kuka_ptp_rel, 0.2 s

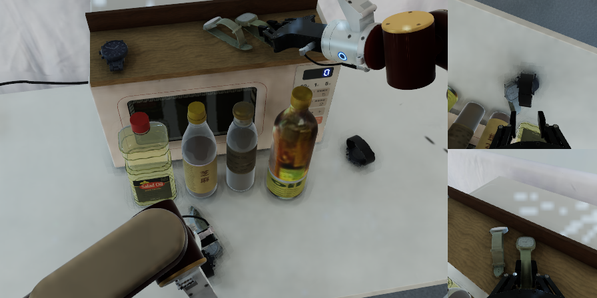R joints 91 36 -90 -70 93 23 -4, 733 -98 309, 78 47 -41, 51 -86 -3, 14. L joints -60 37 71 -105 43 -7 -78, 462 80 85, 37 -13 -92, -27 93 -24, 32. Camera 110 90 833, 59 -11 -80, -18 -98 0

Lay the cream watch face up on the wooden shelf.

R: PTP_REL {A1 0.15, A2 0.02, A3 0.20, A4 0.02, A5 -0.02, A6 -0.27, A7 0.05}
R: GRIP(39.2)
L: PTP_REL {A1 0.09, A2 -0.17, A3 0.27, A4 0.41, A5 0.21, A6 -0.02, A7 0.41}
L: GRIP(36.7)
